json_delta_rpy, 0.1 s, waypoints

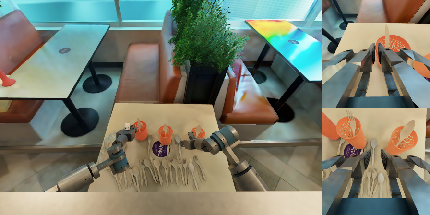R 481 -141 138, 51 8 -85, 14 -99 -1, 27. L 608 176 107, 76 -4 -65, -1 -100 4, 6. Base. Camera 51 0 916, 66 0 -75, 0 -100 0

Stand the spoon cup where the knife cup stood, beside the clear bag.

{"right": {"position": {"x": 34.6, "y": -32.2, "z": 22.2}, "rotation": {"roll": 0.6, "pitch": -16.1, "yaw": 6.3}, "grip": 0.30}, "left": {"position": {"x": -0.7, "y": 0.2, "z": -0.7}, "rotation": {"roll": 0.6, "pitch": 0.1, "yaw": -0.1}, "grip": 0.03}, "base": {"forward": -0.1, "left": -0.2, "turn_left": 0.0}}
